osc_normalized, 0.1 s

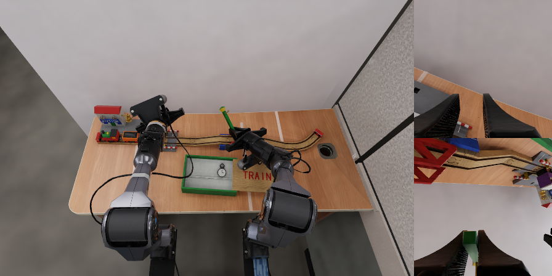R 341 -92 158, 72 55 -43, -52 83 19, 9. L 395 158 205, 84 2 -53, 22 -92 31, 24. Camera -130 13 921, 50 -1 -86, -2 -100 0

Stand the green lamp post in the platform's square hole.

[0.000, 0.000, 0.000, 0.000, 0.000, 0.000, 1.00, -0.048, 0.003, -0.051, -0.202, 0.151, 0.098, 0.51]
